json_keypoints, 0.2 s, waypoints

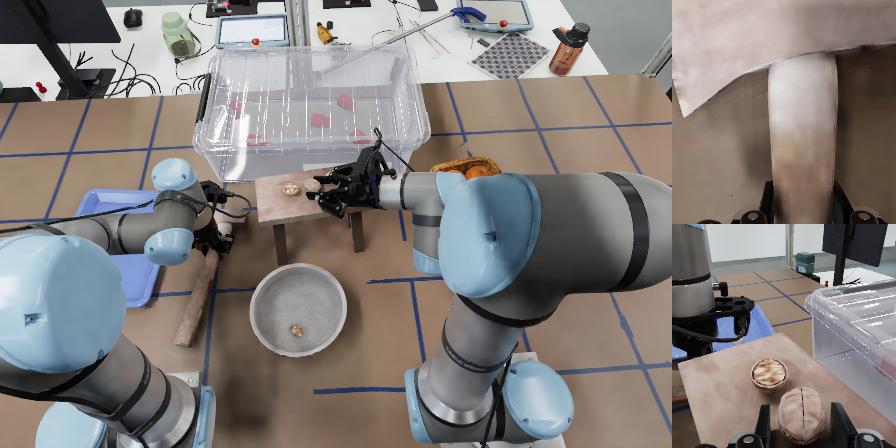R 458 -24 209, 37 86 -36, 92 -40 0, 44. L 404 241 28, 0 1 -100, -23 -97 -1, 39. Camera -82 -43 935, 52 -3 -85, -6 -100 -1
{"right": {"points": [413.4, -126.3, 252.2, 428.9, -11.0, 209.1, 487.3, -36.4, 209.1]}, "left": {"points": [404.1, 240.3, 148.1, 397.5, 212.5, 27.9, 410.8, 269.7, 28.3]}}

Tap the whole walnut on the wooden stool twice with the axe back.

{"right": {"points": [413.8, -126.4, 252.4, 429.5, -11.1, 209.3, 487.5, -36.3, 209.3]}, "left": {"points": [406.0, 238.1, 228.8, 404.3, 229.2, 108.8, 408.8, 248.7, 108.9]}}
